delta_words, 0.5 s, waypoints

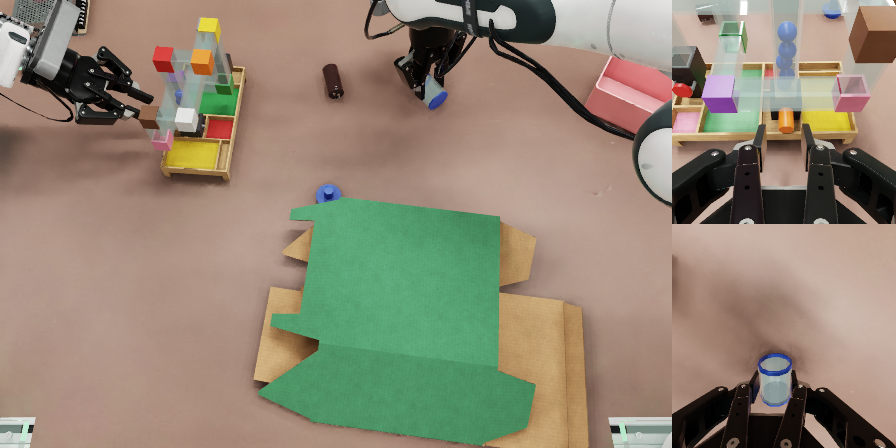R 177 804 616, 12 98 -18, 83 0 56, 42. L -311 747 530, 79 61 -7, -9 0 -100, 32. Camera 834, 1 92 40, 100 -1 0

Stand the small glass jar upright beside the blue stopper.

R left 15 up 31 near 25 tipnear 5 ccw 12 tipleft 14 close 40 L right 0 close 1
